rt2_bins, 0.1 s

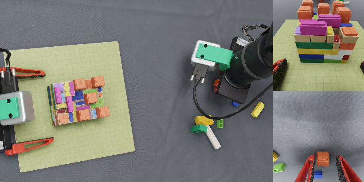R 400 -284 22, -7 -17 -98, 92 -40 0, 29. L 356 57 9, 10 -93 -34, -99 -11 0, 98. Camera 303 190 704, 10 -39 -91, -5 -92 39

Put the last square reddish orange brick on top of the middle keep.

0 128 128 127 128 128 128 178 128 128 128 128 128 128 0
